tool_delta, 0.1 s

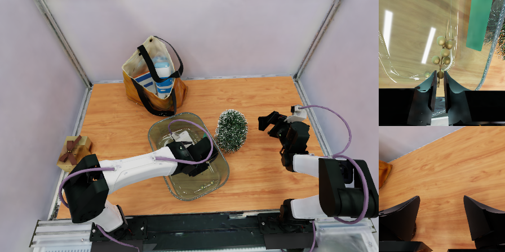R 327 764 525, -8 23 97, 92 39 -2, 83. L 26 779 326, 12 87 48, 87 -33 38, 12. Camera 872, -1 83 55, 100 2 0

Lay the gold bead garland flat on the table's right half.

R503465514527482533483 L588532462468503492488
